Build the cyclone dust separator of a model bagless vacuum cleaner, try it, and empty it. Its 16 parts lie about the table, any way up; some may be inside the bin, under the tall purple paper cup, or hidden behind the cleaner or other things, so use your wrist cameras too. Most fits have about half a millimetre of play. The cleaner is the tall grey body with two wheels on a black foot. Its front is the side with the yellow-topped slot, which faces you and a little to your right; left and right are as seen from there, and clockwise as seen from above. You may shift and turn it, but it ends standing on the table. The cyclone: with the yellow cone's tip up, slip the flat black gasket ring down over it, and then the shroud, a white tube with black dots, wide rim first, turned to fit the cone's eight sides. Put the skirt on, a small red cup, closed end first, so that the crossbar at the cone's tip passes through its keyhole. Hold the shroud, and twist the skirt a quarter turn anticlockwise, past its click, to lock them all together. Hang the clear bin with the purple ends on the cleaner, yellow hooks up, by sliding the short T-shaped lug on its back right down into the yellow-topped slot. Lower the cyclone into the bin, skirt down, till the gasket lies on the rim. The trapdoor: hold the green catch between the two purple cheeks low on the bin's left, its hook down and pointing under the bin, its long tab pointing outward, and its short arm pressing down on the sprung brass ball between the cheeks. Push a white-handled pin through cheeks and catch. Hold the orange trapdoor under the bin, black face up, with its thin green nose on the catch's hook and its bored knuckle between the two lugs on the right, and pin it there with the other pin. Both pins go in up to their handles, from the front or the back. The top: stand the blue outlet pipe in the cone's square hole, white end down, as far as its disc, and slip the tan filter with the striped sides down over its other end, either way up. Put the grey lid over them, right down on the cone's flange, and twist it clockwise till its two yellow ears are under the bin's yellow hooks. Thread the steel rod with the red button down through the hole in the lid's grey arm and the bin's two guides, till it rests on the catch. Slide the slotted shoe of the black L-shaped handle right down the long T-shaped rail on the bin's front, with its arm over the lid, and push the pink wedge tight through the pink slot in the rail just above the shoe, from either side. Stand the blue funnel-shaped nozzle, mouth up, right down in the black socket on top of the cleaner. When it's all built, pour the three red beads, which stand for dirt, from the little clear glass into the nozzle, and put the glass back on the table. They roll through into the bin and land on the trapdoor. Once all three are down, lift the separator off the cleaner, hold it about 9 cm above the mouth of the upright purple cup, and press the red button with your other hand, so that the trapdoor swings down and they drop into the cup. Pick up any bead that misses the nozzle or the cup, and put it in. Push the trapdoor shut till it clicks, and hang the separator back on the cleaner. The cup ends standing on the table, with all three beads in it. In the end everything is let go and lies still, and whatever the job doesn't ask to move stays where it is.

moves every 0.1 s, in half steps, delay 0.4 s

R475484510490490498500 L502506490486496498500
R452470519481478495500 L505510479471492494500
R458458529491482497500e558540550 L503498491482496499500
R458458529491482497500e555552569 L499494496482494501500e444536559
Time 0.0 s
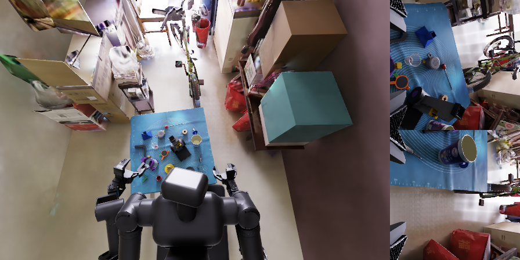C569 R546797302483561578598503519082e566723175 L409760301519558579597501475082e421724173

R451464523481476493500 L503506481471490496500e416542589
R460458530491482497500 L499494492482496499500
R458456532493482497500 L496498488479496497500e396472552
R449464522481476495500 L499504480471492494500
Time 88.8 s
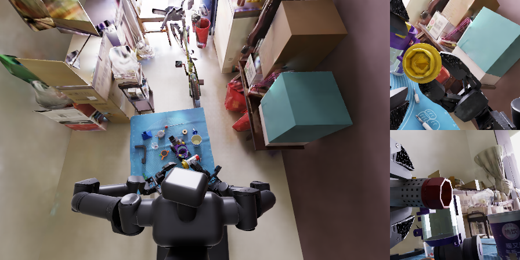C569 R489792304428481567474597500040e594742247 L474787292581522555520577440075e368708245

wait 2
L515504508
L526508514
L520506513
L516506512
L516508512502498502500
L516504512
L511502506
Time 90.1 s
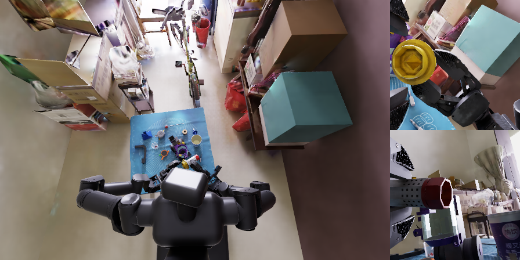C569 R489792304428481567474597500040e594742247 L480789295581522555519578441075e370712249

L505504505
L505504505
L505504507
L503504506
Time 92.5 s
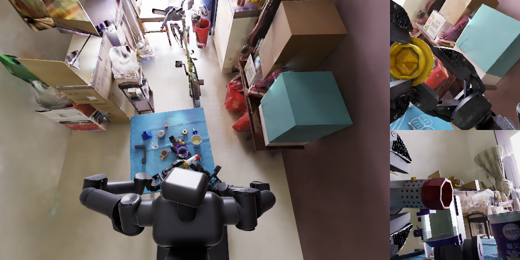C569 R489791304428480567474596500060e593742247 L483790298581522555519578441054e372715251

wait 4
R511504490
R521506481
R534512469
R539514460
R534502459497494492500
R528486459496488486500
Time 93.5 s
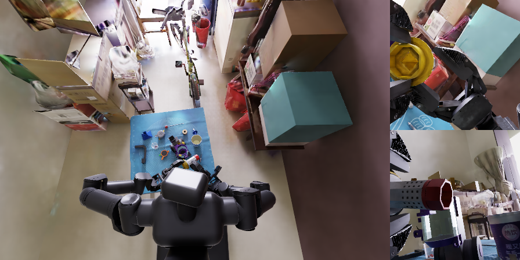C569 R491792304428480567473596500062e594742247 L483790298581522555519578441054e372715251

R512470472496486486500 L475500483
R495464479494484487500 L449500467
R489458483496484486500 L433504459
R494470489497490492500 L458504474
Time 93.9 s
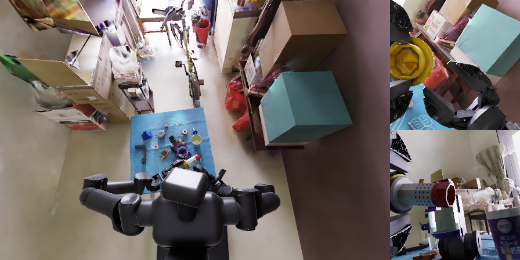C569 R498793297426483565477597498062e600738244 L483790298581522555519578441054e372714250

R482472490497490492500 L460504476
R472470488496484486500 L449500467
R468458489496482484500 L433506459
R481470493497490490500 L458504474
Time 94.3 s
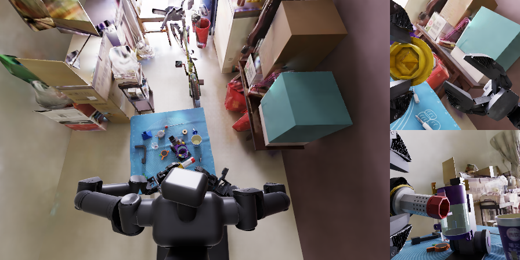C569 R498787292418494557488599493062e609728245 L474790292581521555519579441054e369710246

R464462491496486488500 L462484477495502509490
R443456486493478479500 L455462472494506517490
R434442492495476481500 L462442487493508523490
R436450493495478482500 L483430507494510527490
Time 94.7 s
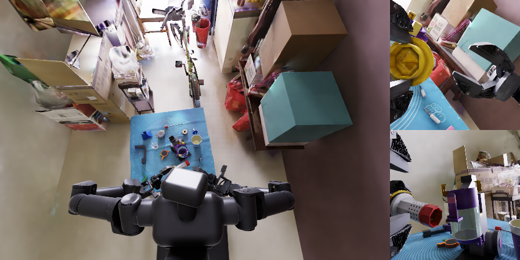C569 R493782290413504549498599489062e613722247 L465790286581521555519579441054e366704241

R455466497498484488500 L494436517497508519490
R459478494498484488500 L497440523497506521490
R458494490495482482500 L502436524496508525490
R461488494496484488500 L504438526499508518490
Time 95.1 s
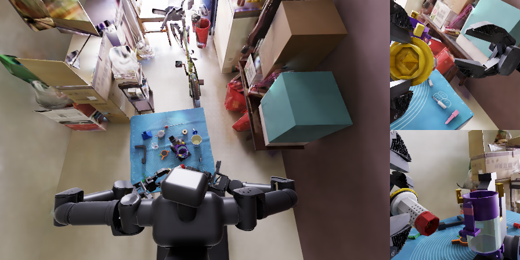C569 R482775288408520535515598484062e614719251 L458783282580536548504577436054e362690232

R482490499499492494500 L504444530497508521490
R496494501 L507440535494508525490
L514438536497508521490
L516442540499508520490
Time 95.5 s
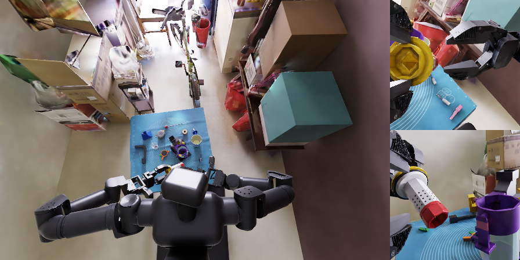C569 R474773286408531523528595483062e612720256 L458771285576550542488573433054e363677223

L517442544497510523490e494524515
L520442541499510520490e492532529
L521444547499510520490
L525444549497510523490
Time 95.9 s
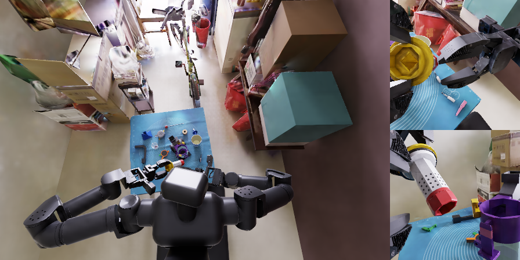C569 R472772285408532520529594484062e611720258 L460760290569564534472566430054e363673220

L525446547499510520490
L527448547499512522490
L528450552496510525490
L525456547499508518490
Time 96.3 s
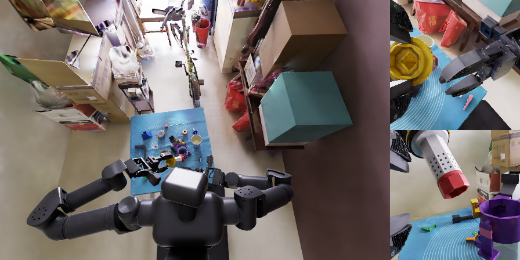C569 R472772286408532521530594484062e611720258 L463751298558577526457556429054e362679229

L527462547497510523490
L526466553493512531490
L535472559495514531490
L530490554493514531490
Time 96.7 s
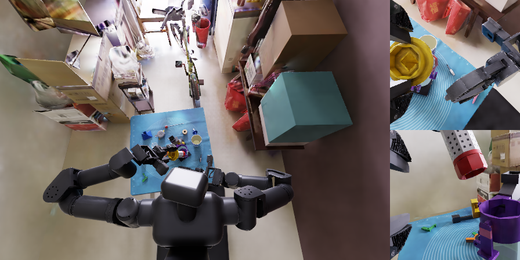C569 R472772286408533521530594484062e611720258 L468742306546587519443545431054e365686254

L522516539491512532490
L517532532493512531490
L511536519494510525490e551470547
L506532513496506517490e537468531
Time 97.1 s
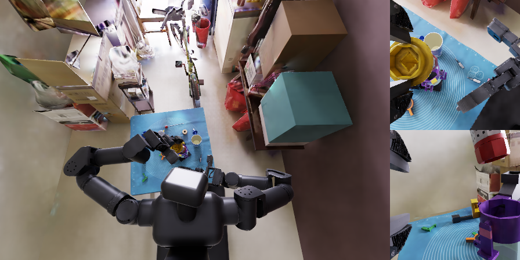C569 R472772286408533521530594484062e611720258 L473737316527596510429527435054e378687279

L499526508498504512490
L499524504497504509490
L499522504497502509490
L499522504497502509490e518480511
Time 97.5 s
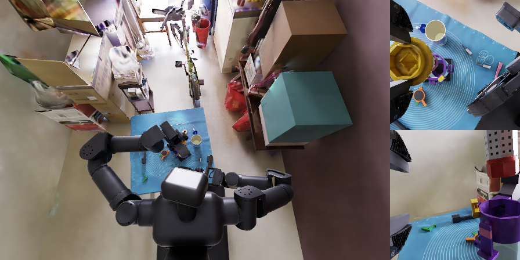C569 R472772286408533521530594484062e611720258 L476743321509600504421509440054e391684293

L498524502497502507490e513478508
L494524503
L498536502
L498548502
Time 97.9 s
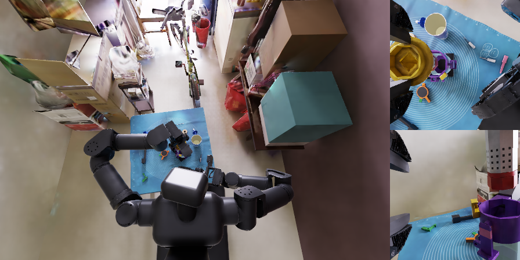C569 R472772286408533521530594484062e611720258 L477748322502600502419503442054e395682296

L498560500
L498566498e507518505
L498564498e509516505
L496554499
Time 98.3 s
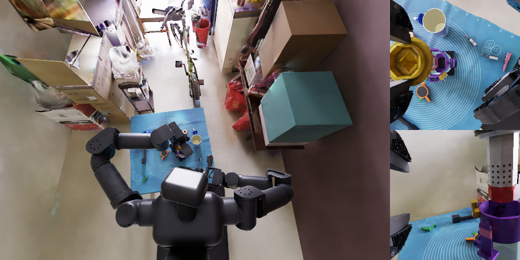C569 R472772286408533521530594484062e611720258 L476754322500600501418501443054e396681297

L496544501
L498526500
L498520500
L500522502
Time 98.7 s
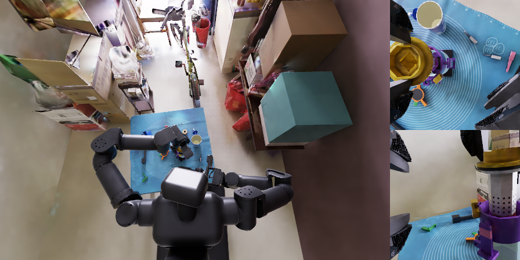C569 R472772286408533521530594484062e611720258 L476766322500600501418501442054e397684297

L498524500
L498518500
L498514500
L500514500
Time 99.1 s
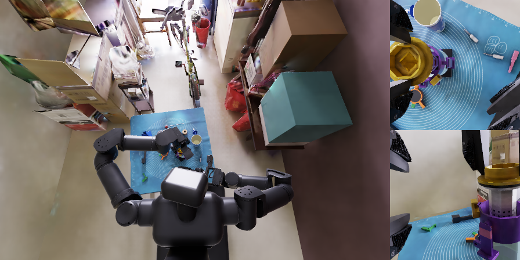C569 R472772286408533521530594484062e611720258 L476771323500600501418501442054e398687298

L500514500
L500512500
L498512500
L498508502
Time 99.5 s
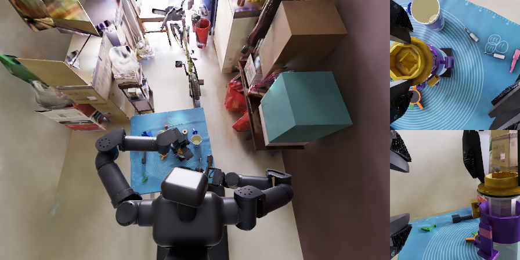C569 R472772286408533521530594484062e611720258 L476775322500600501418500442054e398688298

L498506500
L500502502
hold
hold
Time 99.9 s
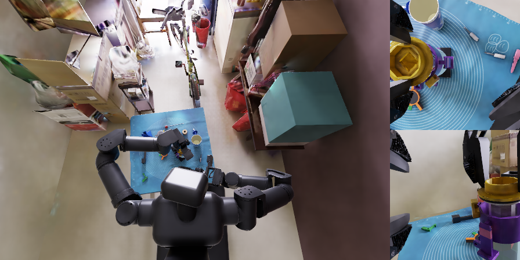C569 R472772286408533521530594484062e611720258 L476777322500600501418500442054e399689298

L500504500
L500506500
L500508500
L498508500
L498508500
L500510502
L500510502
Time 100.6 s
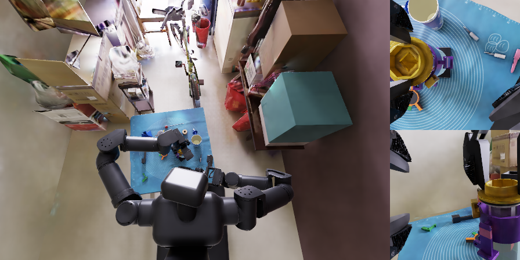C569 R472772286408533521530594484062e611720258 L476778322500600501418500443054e399690298

L500508500
L498506500
hold
hold
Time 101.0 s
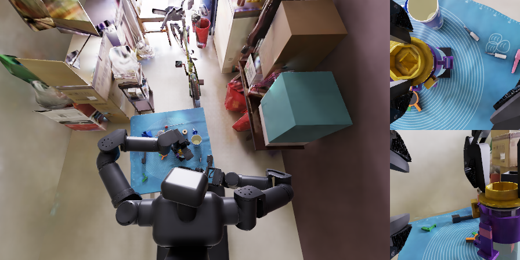C569 R472772286408533521530594484062e611720258 L476779323500600501418500442054e399690298

hold
hold
L500504500
L500506500502500500490
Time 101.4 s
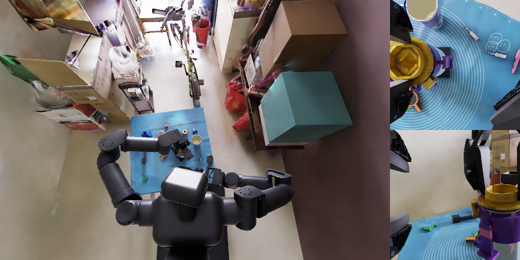C569 R472772286408533521530594484062e611720258 L476780322500600501418500442054e399691298

L500508500
L500508498
L500508500
L500508500
L500506500
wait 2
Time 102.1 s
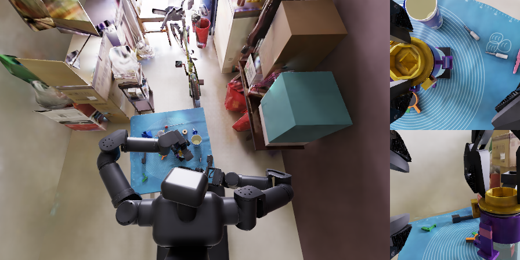C569 R472772286408533521530594484062e611720258 L476781322500600502418501443054e399691298

hold
L500500500500500502514
L500500500500500502514
L500500500500500500512
L498500500500500500506
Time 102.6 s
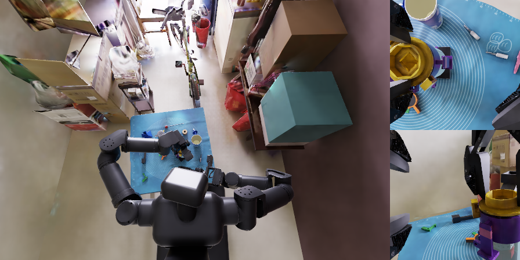C569 R472772286408533521530594484062e611720258 L476782322500600502418501443054e399692298

hold
hold
hold
hold
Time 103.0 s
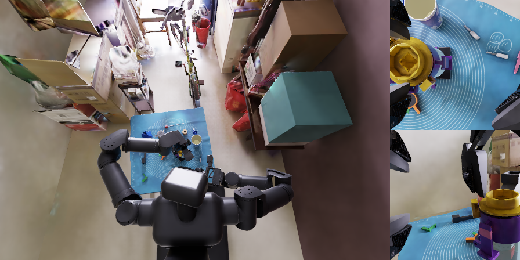C569 R472772286408533521530594484062e611720258 L476782322500600502418501443065e400692298

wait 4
L500484500
L500468500
L502450502
L502442502
L478458485
L453476469
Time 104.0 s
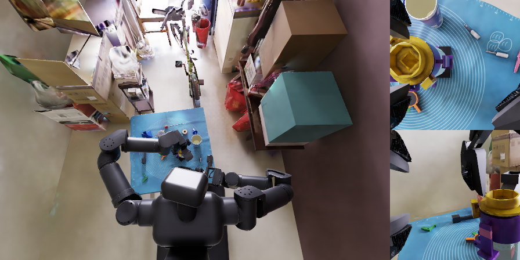C569 R472772286408533521530594484062e611720258 L476781322499600502418500443066e399691298

L457492472
L460506474502512500494
L451516467506526499494
L460514474504518501495
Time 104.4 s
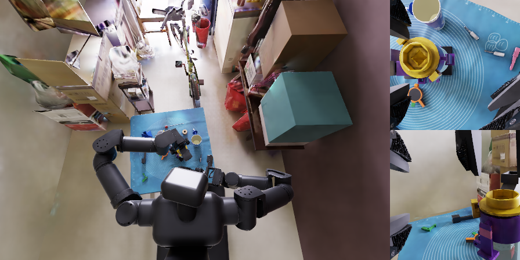C569 R472772286408533521530594484062e611720258 L473772320500600502418501443066e395687296

L462516473504522501495
L453522469506532499500
L442530460506532499493
L442528462506532501494
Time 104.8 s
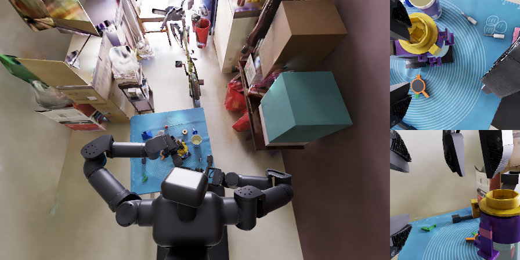C569 R472772286408533521530594484062e611720258 L464773314500600504412502452062e385686288

L462520473504522501495
L462520475504520499493
L453526469506526499494
L457524470502520502495
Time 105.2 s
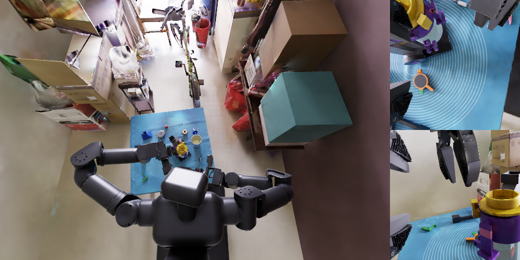C569 R472772286408533521530594484062e611720258 L454778308502600509404504473057e376685278

L459524470502520500495
L453528471506526499500
L453528471504520501500
L455528472504520499494
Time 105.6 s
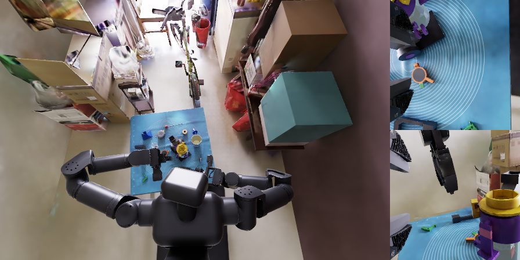C569 R472772286408533521530594484062e611720258 L445783302504599512401505490050e370686266

L449532469506526499494
L451528473504522501500
L455528472504520501500
L451532471506524499500
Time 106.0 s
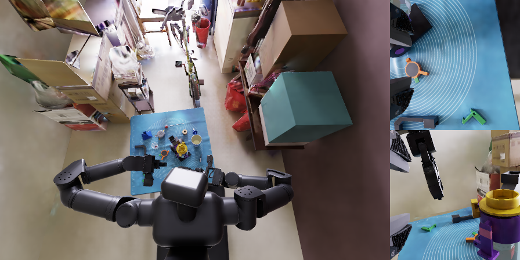C569 R472772286408533521530594484062e611720258 L437788296506599514400505507046e365687255

L455530470504520499500
L455530470504522501500
L453534469506528501500
L459530472504520501500
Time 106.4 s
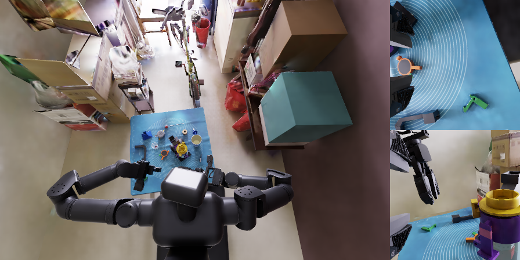C569 R472772286408533521530594484062e611720258 L428794290510598517403505526041e363688242

L461530471504522499500
L457536468506530499500
L461528471502520502500
L465530471502520502500
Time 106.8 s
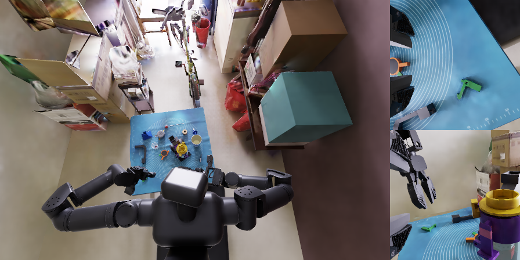C569 R472772286408533521530594484062e611720258 L418801285513597519410503543041e362689230

L458536474508530499500
L468526474504518499500e507496467
L472528472498508502500
L473532482502508500500
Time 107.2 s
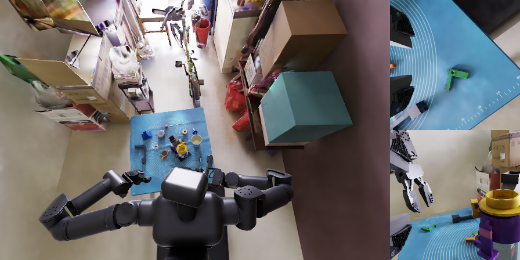C569 R472772286408533521530594484062e611720258 L411807280517597520419502558041e363689220

L468534478502506500500
L474528478500504500500
L488516488
L493516493
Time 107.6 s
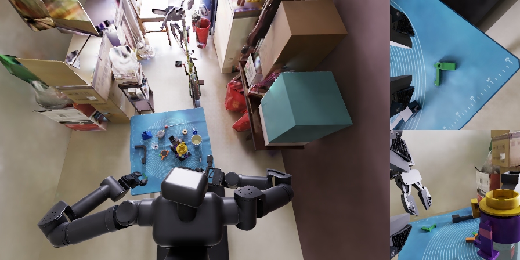C569 R472772286408533521530594484062e611720258 L404813276519596521427500568041e364687215

L495518497
L491518495
L494514499
L496512501
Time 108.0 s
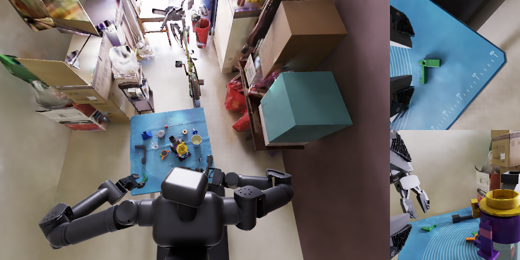C569 R472772286408533521530594484062e611720258 L400818272520596520428500570041e364687215

L498510500
L498508500
L496508501
L496510501
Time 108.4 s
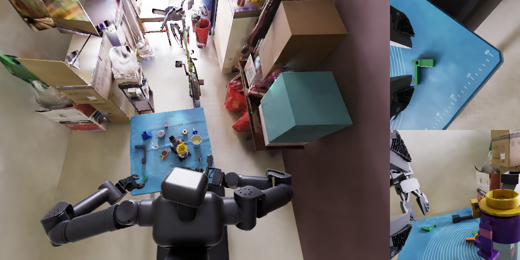C569 R472772286408533521530594484062e611720258 L398821271520596520429500570041e364688217

L498506502
L502502502
L503500504
hold
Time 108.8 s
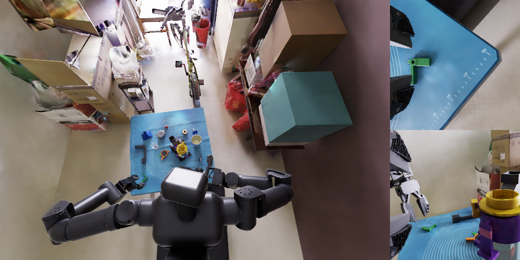C569 R472772286408533521530594484062e611720258 L397823271520596520429500570041e364688218

L503500504
hold
hold
L501498504
L501498504
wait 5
L505516505
L507530507
L505522503
L504520499
L505522503498502500500
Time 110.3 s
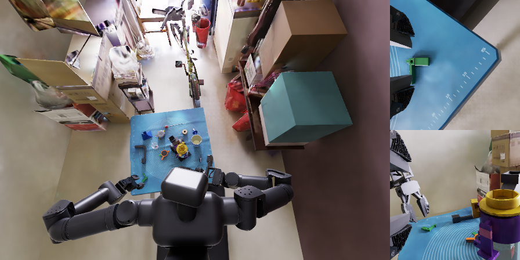C569 R472772286408533521530594484062e611720258 L397824271520596521428500570041e363689220

L504522501
L500516502
L500514498
L500514498
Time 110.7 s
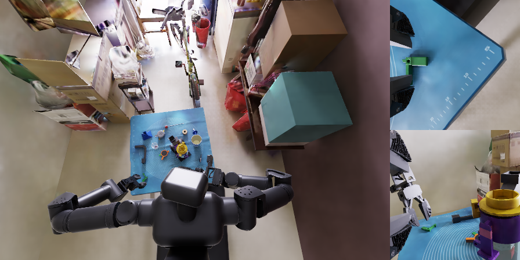C569 R472772286408533521530594484062e611720258 L399828272520596521429500570041e362690228

L502512498
L501508496
L501508496
L499510496
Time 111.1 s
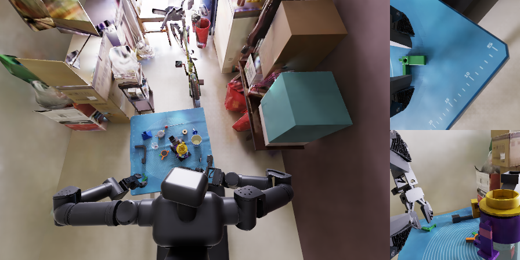C569 R472772286408533521530594484062e611720258 L399831274520596520429500571041e362691234

L500512498
L499510496
L499504496
L499502494500500500460
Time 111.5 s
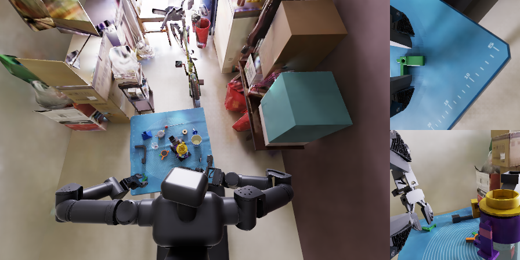C569 R472772286408533521530594484062e611720258 L400833274520596520429500571041e363692238

L497502496500500500460
L497502496498500500468
L497502496498500500486
L497502496500500500486
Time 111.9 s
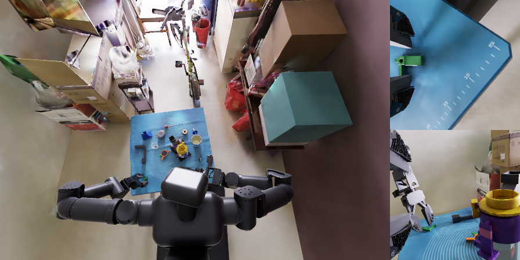C569 R472772286408533521530594484062e611720258 L400834274520596520429500571037e363693240

L497502496500500500486
L497502496
L497502494
L497502494
